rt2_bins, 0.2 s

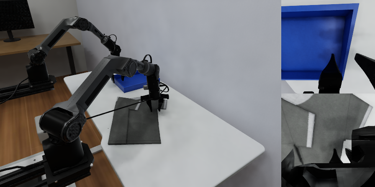R 477 -66 28, 7 -4 -100, 85 -52 8, 36. L 442 325 46, 1 0 -100, -100 3 -1, 60. Camera -19 -734 602, 45 74 -50, 85 -52 0

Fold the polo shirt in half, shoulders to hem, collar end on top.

0 128 128 124 128 128 128 162 128 128 126 128 128 128 101
